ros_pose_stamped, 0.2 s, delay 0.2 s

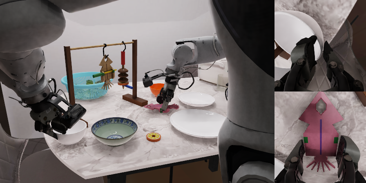R 429 -137 25, 18 22 -96, 77 -64 0, 63. L 442 337 54, 11 -32 -94, -32 88 -34, 11. Camera -193 560 407, 71 -63 -32, -66 -75 0
right_pose: {position: {x: 0.4291, y: -0.1367, z: 0.0246}, orientation: {x: -0.897, y: -0.418, z: -0.130, w: 0.063}}
right_gripper: {position: 0.0629}
left_pose: {position: {x: 0.4416, y: 0.3371, z: 0.0544}, orientation: {x: -0.171, y: 0.970, z: -0.172, w: 0.026}}
left_gripper: {position: 0.0108}

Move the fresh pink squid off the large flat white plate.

right_pose: {position: {x: 0.4306, y: -0.1376, z: 0.0205}, orientation: {x: -0.897, y: -0.417, z: -0.131, w: 0.061}}
right_gripper: {position: 0.0453}
left_pose: {position: {x: 0.4431, y: 0.3351, z: 0.0554}, orientation: {x: -0.170, y: 0.970, z: -0.174, w: 0.028}}
left_gripper: {position: 0.0000}
